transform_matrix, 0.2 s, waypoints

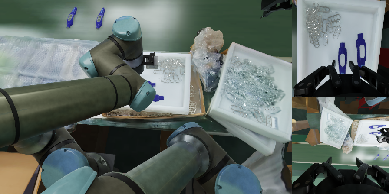R 371 -286 441, 48 -2 -88, 0 100 -2, 88. L 368 87 73, 0 0 -100, -100 -8 0, 54. Camera -10 -23 761, 42 9 -90, 10 -99 -5
right matrix: -0.875 0.002 0.483 0.371 -0.010 1.000 -0.022 -0.286 -0.483 -0.025 -0.875 0.441; gripper: 0.088
left matrix: 0.076 -0.997 0.004 0.368 -0.997 -0.076 -0.003 0.087 0.003 -0.004 -1.000 0.073; gripper: 0.054

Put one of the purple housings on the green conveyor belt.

left matrix: 0.076 -0.997 0.005 0.368 -0.997 -0.076 -0.004 0.087 0.005 -0.005 -1.000 0.073; gripper: 0.014
